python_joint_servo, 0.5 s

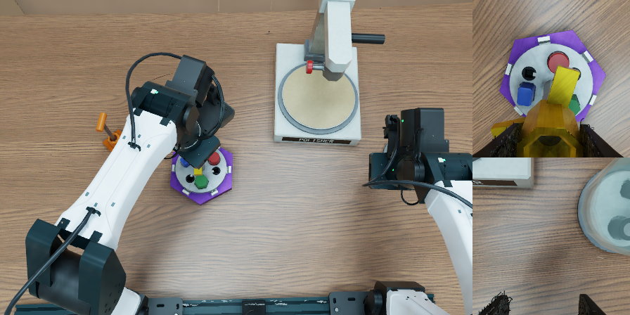R joints -1 72 52 -52 2 1, 264 -265 125, 31 -4 -95, -6 -100 2, 42. L joints -22 97 84 -68 3 20, 312 110 152, 12 -12 -99, -68 -73 1, 36. Camera 26 45 903, 33 -1 -94, -3 -100 1
right.servo_j([-0.017, 1.263, 0.909, -0.907, 0.027, 0.015])
right.gripper.move(0.042)
left.servo_j([-0.389, 1.701, 1.458, -1.180, 0.058, 0.356])
left.gripper.move(0.036)

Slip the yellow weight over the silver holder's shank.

left.servo_j([-0.390, 1.702, 1.318, -1.023, 0.057, 0.331])
left.gripper.move(0.000)
